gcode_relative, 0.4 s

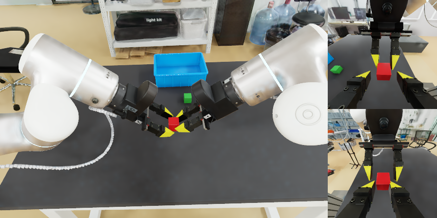R 571 -20 141, 1 76 -64, 100 -1 0, 29. L 571 19 139, -1 -77 -64, -100 1 0, 59. Camera 172 24 602, 70 1 -71, -2 -100 -3

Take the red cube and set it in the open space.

T1 G91 G1 X0.0 Y0.0 Z0.0 A0.0 B0.0 C0.0 S0.0
T2 G91 G1 X-0.1 Y3.9 Z3.4 A0.0 B0.0 C0.0 S59.8
